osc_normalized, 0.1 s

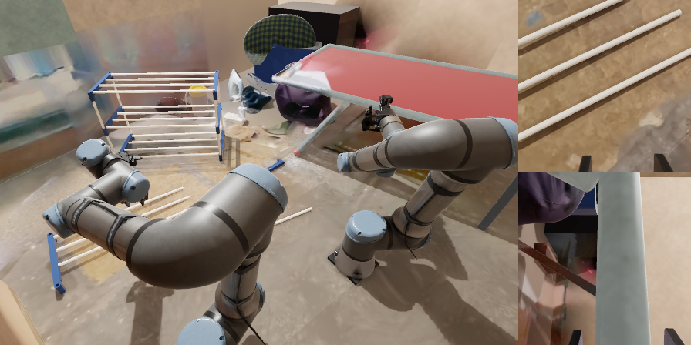R 301 -712 421, 73 -68 0, 1 1 100, 58. L 529 291 247, 30 -16 -94, -45 -89 0, 45. Camera -271 322 926, 63 -45 -63, -58 -81 -1

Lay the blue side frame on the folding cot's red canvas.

[-0.065, 0.059, 0.001, 0.000, 0.000, 0.000, -0.32, 0.000, 0.000, 0.000, 0.000, 0.000, 0.000, -0.02]
